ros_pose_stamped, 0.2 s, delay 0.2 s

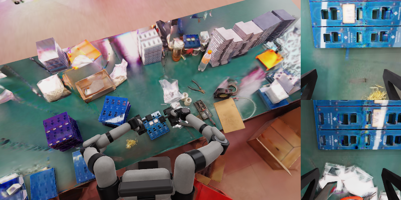R 407 -176 83, -9 21 -97, 91 41 0, 89. L 369 33 80, 8 -19 -98, -92 -40 1, 89. Camera 48 -16 1354, 38 -2 -92, -5 -100 0
right_pose: {position: {x: 0.4068, y: -0.1759, z: 0.0826}, orientation: {x: -0.542, y: -0.833, z: -0.062, w: 0.095}}
right_gripper: {position: 0.0891}
left_pose: {position: {x: 0.3687, y: 0.0333, z: 0.0804}, orientation: {x: 0.833, y: -0.544, z: 0.084, w: 0.059}}
left_gripper: {position: 0.0893}

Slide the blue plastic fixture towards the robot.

right_pose: {position: {x: 0.4060, y: -0.1766, z: 0.0705}, orientation: {x: -0.542, y: -0.833, z: -0.062, w: 0.095}}
left_pose: {position: {x: 0.3708, y: 0.0322, z: 0.0689}, orientation: {x: 0.833, y: -0.544, z: 0.086, w: 0.058}}
left_gripper: {position: 0.0890}
